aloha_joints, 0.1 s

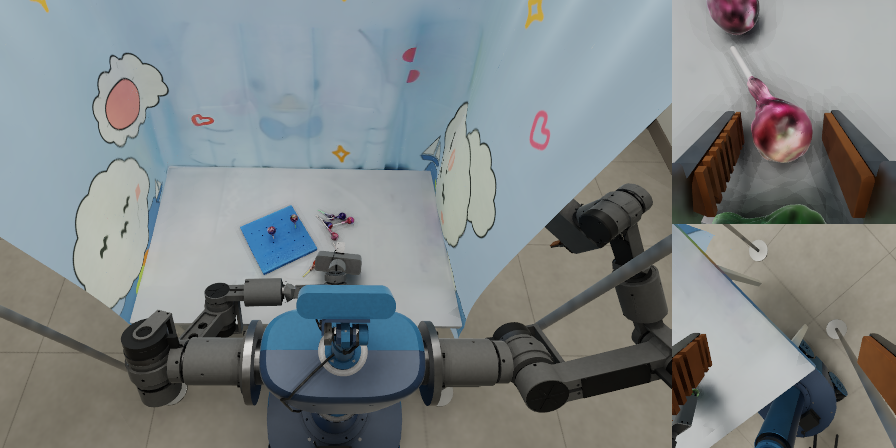R joints 54 19 -100 -70 -121 -100, 300 -494 382, 30 1 -95, -67 -71 -22, 68. L joints 30 108 -69 -24 84 -84, 408 -11 22, 60 -7 -80, -11 -99 0, 37. Camera -174 26 1229, 50 -2 -86, 0 -100 2
[0.520, 1.888, -1.204, -0.410, 1.458, -1.468, 0.54, 0.944, 0.336, -1.747, -1.214, -2.110, -1.743, 1.00]

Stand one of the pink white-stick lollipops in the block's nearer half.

[0.528, 1.893, -1.192, -0.398, 1.455, -1.460, 0.48, 0.944, 0.336, -1.747, -1.214, -2.110, -1.743, 1.00]
